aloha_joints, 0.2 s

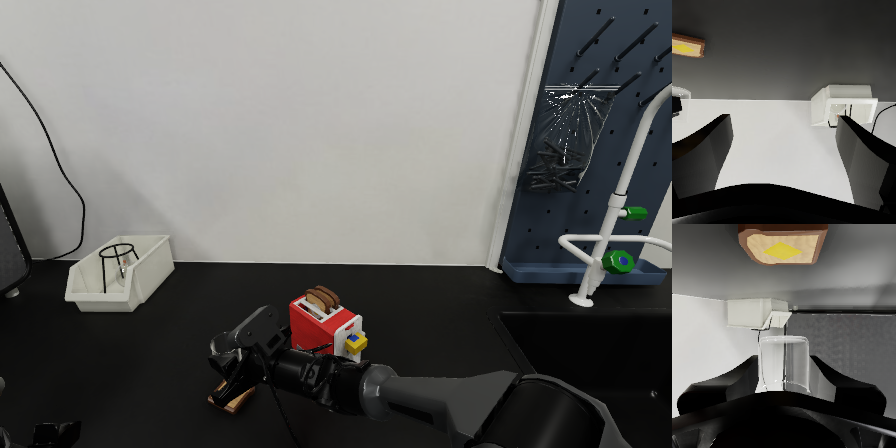R joints 43 132 -89 -41 -30 33, 418 169 114, 48 85 -22, -87 49 -3, 47. L joints 7 44 -24 -1 24 1, 242 335 160, 84 6 -54, -7 100 0, 79. Camera -1 -16 531, 92 0 -39, 0 -100 0
[0.118, 0.776, -0.425, -0.011, 0.421, 0.025, 0.93, 0.748, 2.310, -1.560, -0.712, -0.516, 0.579, 0.55]

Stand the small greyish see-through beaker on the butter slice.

[0.150, 0.781, -0.404, -0.016, 0.351, 0.024, 0.94, 0.749, 2.372, -1.594, -0.699, -0.513, 0.587, 0.48]
